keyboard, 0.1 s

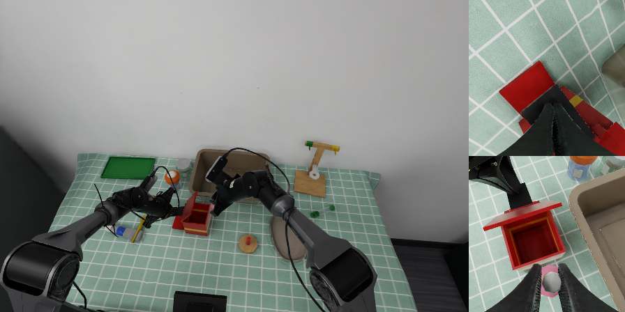R -52 677 404, -51 81 27, 46 -1 89, 15. L -210 781 417, 28 90 33, 57 -44 70, 0. Camera 872, 1 76 65, 100 -1 0

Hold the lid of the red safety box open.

R> x15
